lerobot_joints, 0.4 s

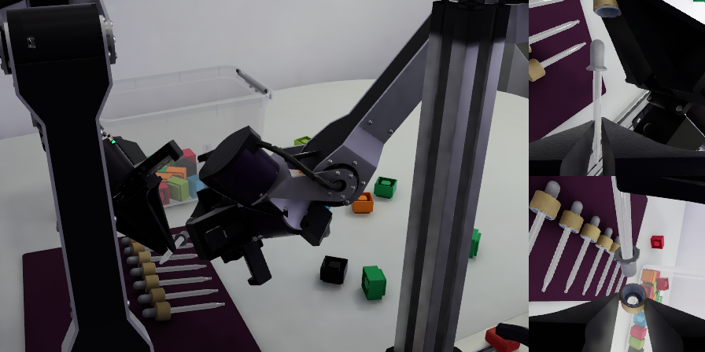R joints 69 117 65 10 45 -60, 288 104 99, 84 23 -49, 46 17 87, 21. L joints -8 112 79 -88 29 31, 226 173 121, -53 -41 -75, -32 -72 62, 5. Camera -355 355 518, 79 -42 -46, -47 -88 0
{"right_j1.pos": 69.1, "right_j2.pos": 117.5, "right_j3.pos": 64.7, "right_j4.pos": 10.0, "right_j5.pos": 45.1, "right_j6.pos": -59.5, "right_grip.pos": 24, "left_j1.pos": -7.6, "left_j2.pos": 112.3, "left_j3.pos": 78.8, "left_j4.pos": -88.1, "left_j5.pos": 28.6, "left_j6.pos": 30.5, "left_grip.pos": 6}

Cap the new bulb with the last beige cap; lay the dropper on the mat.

{"right_j1.pos": 71.0, "right_j2.pos": 119.2, "right_j3.pos": 67.7, "right_j4.pos": 7.5, "right_j5.pos": 46.9, "right_j6.pos": -59.5, "right_grip.pos": 0, "left_j1.pos": -7.6, "left_j2.pos": 112.3, "left_j3.pos": 78.8, "left_j4.pos": -88.1, "left_j5.pos": 28.6, "left_j6.pos": 30.5, "left_grip.pos": 0}
